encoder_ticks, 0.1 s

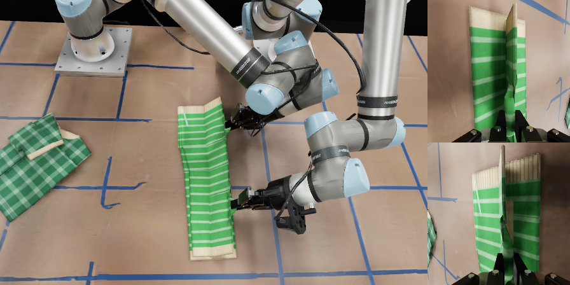R joints 142 -38 58 -68 -118 244, 371 120 67, -1 -74 -67, 0 67 -74, 12. L joints -82 -124 -101 -54 43 12, 626 123 63, -1 -75 -67, 0 -67 75, 11. Camera 860 6 810, -50 7 -86, 3 100 7
3665,1616,2708,1270,711,4819,12,1111,638,903,1430,2532,2183,11

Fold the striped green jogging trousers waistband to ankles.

3671,1655,2681,1278,707,4832,0,1124,609,895,1452,2515,2208,0
